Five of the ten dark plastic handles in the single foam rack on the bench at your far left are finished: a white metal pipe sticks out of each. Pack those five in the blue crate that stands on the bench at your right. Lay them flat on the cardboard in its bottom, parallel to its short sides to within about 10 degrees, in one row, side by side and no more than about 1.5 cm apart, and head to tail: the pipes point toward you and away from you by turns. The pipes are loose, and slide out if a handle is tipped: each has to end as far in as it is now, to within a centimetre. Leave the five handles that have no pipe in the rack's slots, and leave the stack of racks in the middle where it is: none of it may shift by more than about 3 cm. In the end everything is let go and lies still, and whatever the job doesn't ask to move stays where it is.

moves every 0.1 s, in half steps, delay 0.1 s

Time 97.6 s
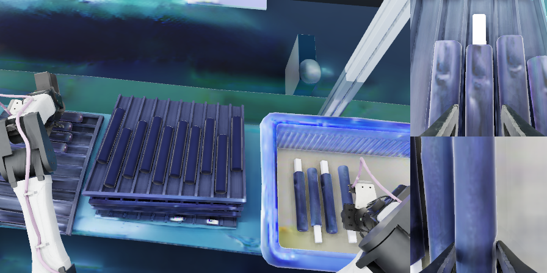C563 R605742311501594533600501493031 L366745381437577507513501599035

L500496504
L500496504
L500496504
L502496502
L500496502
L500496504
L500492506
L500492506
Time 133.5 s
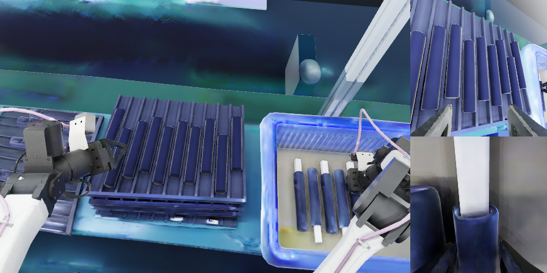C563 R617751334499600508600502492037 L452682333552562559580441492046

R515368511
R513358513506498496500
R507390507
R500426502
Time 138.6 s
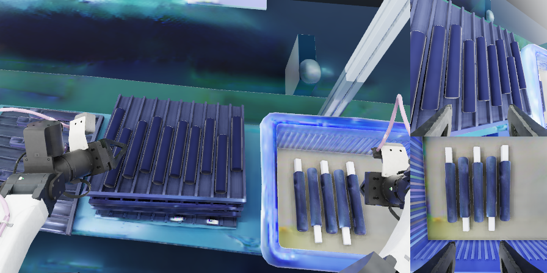C563 R595686311502594533600500492037 L452682333552562559580441492046

hold
hold
hold
hold
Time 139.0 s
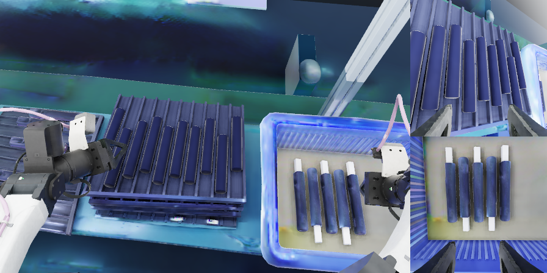C563 R595686311502594533600500492037 L452682333552562559580441492046

hold
hold
hold
hold
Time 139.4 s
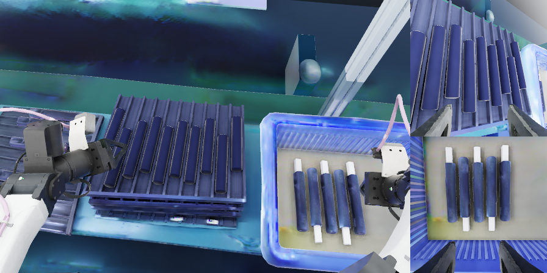C563 R595686311502594533600500492037 L452682333552562559580441492046

hold
hold
hold
hold
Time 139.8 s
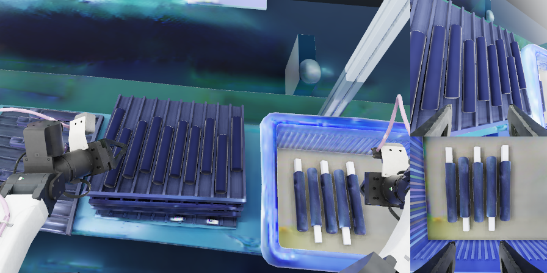C563 R595686311502594533600500492037 L452682333552562559580441492046

done
